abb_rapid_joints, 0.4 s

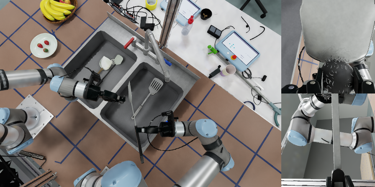R joints 69 -52 75 -13 -61 -93, 440 -252 292, -63 76 16, -12 10 -99, 20. L joints -105 -113 -120 35 42 -82, 501 -101 303, 44 -88 -20, 17 -13 98, 40. Camera 492 -229 976, 13 12 -98, 64 -77 -1
T_ROB_R: MoveAbsJ [69.4,-52.0,75.5,-13.1,-61.3,-93.4], vmax, fine, tool0;
T_ROB_R: g_MoveTo 20.3;
T_ROB_L: MoveAbsJ [-104.6,-112.5,-119.9,34.9,41.8,-82.5], vmax, fine, tool0;
T_ROB_L: g_MoveTo 39.7;

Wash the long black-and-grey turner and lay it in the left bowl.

T_ROB_R: MoveAbsJ [69.4,-51.3,75.6,-12.3,-61.3,-93.8], vmax, fine, tool0;
T_ROB_R: g_MoveTo 0.3;
T_ROB_L: MoveAbsJ [-104.6,-113.4,-119.6,36.6,41.7,-82.9], vmax, fine, tool0;
T_ROB_L: g_MoveTo 0.0;
